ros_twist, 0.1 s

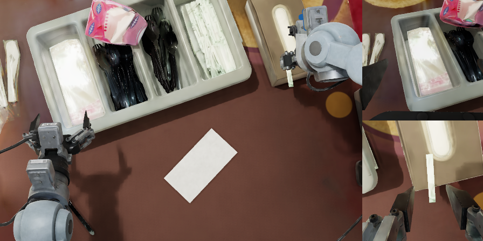R 456 -329 147, 18 -1 -98, -9 -100 -1, 40. L 429 214 225, 81 -12 -57, -13 -99 2, 101. Camera 168 2 1349, 17 -3 -99, -20 -98 0

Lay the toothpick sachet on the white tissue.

right_twist: {linear: {x: 0.004, y: -0.003, z: -0.087}, angular: {x: 0.04, y: 0.04, z: 0.02}}
right_gripper: {position: 0.026}
left_twist: {linear: {x: 0.000, y: 0.000, z: 0.000}, angular: {x: 0.00, y: 0.00, z: 0.00}}
left_gripper: {position: 0.101}
